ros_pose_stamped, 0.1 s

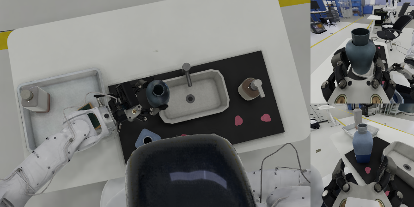R 185 -24 112, 58 79 -18, 81 -59 -1, 109. L 351 -21 260, 30 -95 -6, -95 -30 0, 73. Camera 160 20 1348, 15 -2 -99, -16 -99 0
right_pose: {position: {x: 0.1851, y: -0.0236, z: 0.1121}, orientation: {x: -0.686, y: -0.344, z: -0.571, w: 0.292}}
right_gripper: {position: 0.1087}
left_pose: {position: {x: 0.3512, y: -0.0211, z: 0.2603}, orientation: {x: 0.587, y: -0.430, z: 0.553, w: 0.407}}
left_gripper: {position: 0.0728}

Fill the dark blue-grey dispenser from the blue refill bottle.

right_pose: {position: {x: 0.1875, y: -0.0233, z: 0.1121}, orientation: {x: -0.685, y: -0.344, z: -0.573, w: 0.290}}
right_gripper: {position: 0.1081}
left_pose: {position: {x: 0.3512, y: -0.0212, z: 0.2604}, orientation: {x: 0.586, y: -0.430, z: 0.553, w: 0.407}}
left_gripper: {position: 0.0326}
